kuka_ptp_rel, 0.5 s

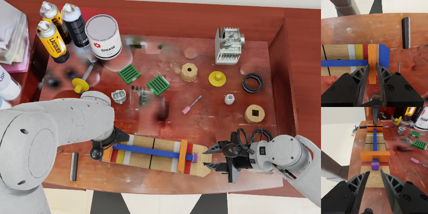R joints -147 9 120 -118 49 5 43, 306 -141 69, 7 73 -68, 100 -10 -1, 34. L joints 128 88 -97 -117 1 -25 -5, 339 165 60, 1 0 -100, 10 99 0, 19. Camera 103 -12 972, 38 2 -93, 6 -100 0

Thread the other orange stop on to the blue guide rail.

R: GRIP(34.3)
L: PTP_REL {A1 0.01, A2 0.65, A3 -0.80, A4 0.03, A5 -1.17, A6 0.06, A7 -0.49}
